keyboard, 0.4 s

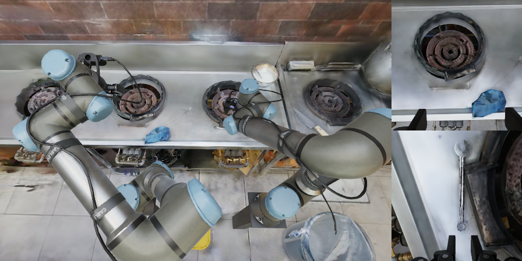R 228 961 571, 0 100 0, 30 0 95, 20. L -344 635 522, 1 89 45, 100 0 -2, 88. Camera 1051, 0 87 49, 100 0 0

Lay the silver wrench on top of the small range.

R> a4 f16 w2 x1
